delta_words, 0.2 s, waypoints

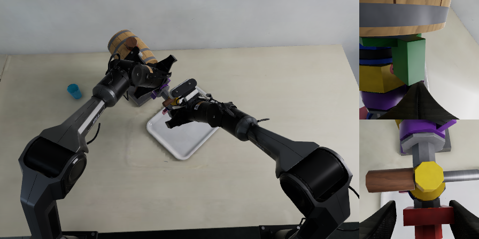R -5 726 395, -49 73 47, 77 10 64, 58. L -49 683 477, 36 80 48, 69 -57 44, 0. Camera 857, 0 90 44, 100 0 0

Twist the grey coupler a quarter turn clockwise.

R right 27 up 22 near 16 tipnear 1 cw 2 close 1 L left 12 up 18 near 14 ccw 1
